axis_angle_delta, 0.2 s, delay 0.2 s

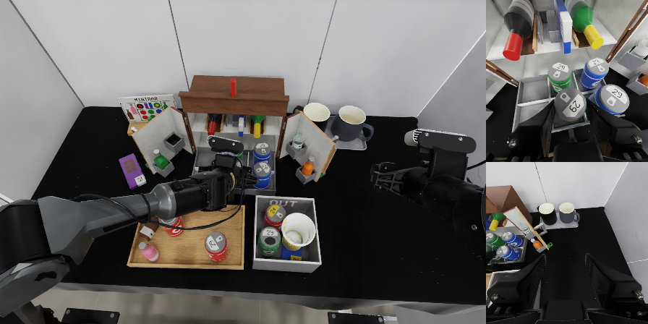R 283 -340 235, 72 -7 -69, -11 -99 -2, 70. L 381 -18 87, 68 -16 -71, -22 -98 1, 50. Camera 21 -49 638, 57 1 -82, 2 -100 0

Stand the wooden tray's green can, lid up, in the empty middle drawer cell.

right gripper: 7.0
left position: -0.1 0.5 -0.5; rotation: 0.65 0.69 0.32 0.8; gripper: 4.6
